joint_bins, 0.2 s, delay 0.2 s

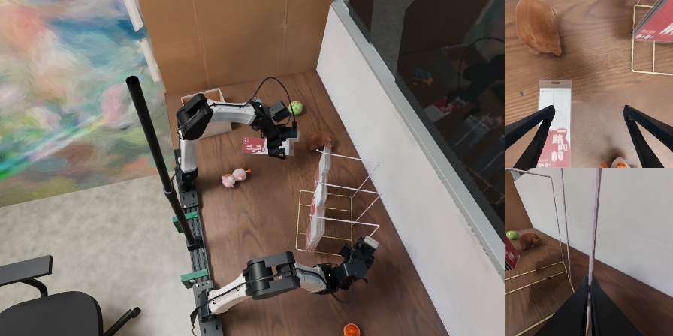R joints -4 126 72 42 -41 -7, 568 -175 148, 78 61 -16, 62 -79 -1, 3. L joints 8 102 72 -35 16 24, 415 275 117, 44 -18 -88, -31 -95 4, 91. Camera 101 -458 1240, 13 51 -85, 97 -24 0

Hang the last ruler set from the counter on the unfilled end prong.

128 128 128 128 128 128 0 132 153 159 96 113 135 255
